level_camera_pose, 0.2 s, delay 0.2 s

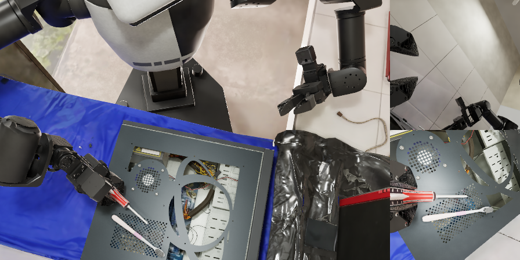R -217 950 120, 33 90 -27, -64 1 -76, 26. L 252 855 330, -61 -50 -61, -71 69 14, 36. Camera 1202, 0 95 31, 100 0 0
R446738280533590473436501424026 L563714332439450439429569514036

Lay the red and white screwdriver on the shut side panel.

R459739276534591476442500418000
